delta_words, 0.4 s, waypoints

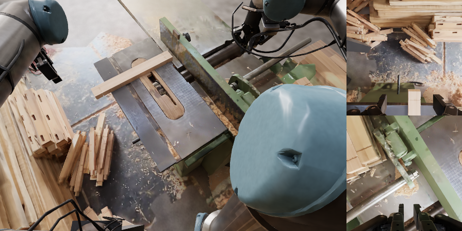R 246 539 515, 0 100 -1, -100 0 -1, 19. L -375 516 405, 0 100 0, -56 1 83, 75. Camera 755, -1 90 44, 100 1 0

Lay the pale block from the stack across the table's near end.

R right 132 down 37 near 45 ccw 22 close 19 L up 1 tipaway 0 open 1
